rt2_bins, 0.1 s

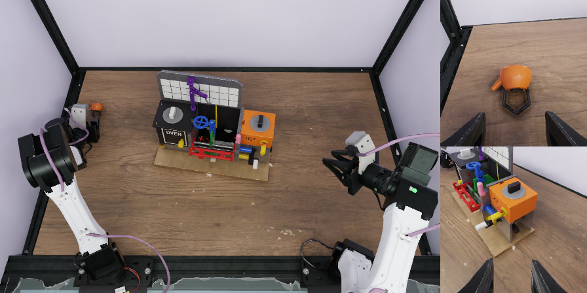R 217 -252 263, 68 60 -42, 68 -74 4, 27. L 495 463 35, 93 -9 -35, -10 -100 -1, 47. Camera -178 25 979, 51 -1 -86, 0 -100 1

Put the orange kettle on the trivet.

0 128 128 128 128 128 128 181 133 127 126 127 129 128 133
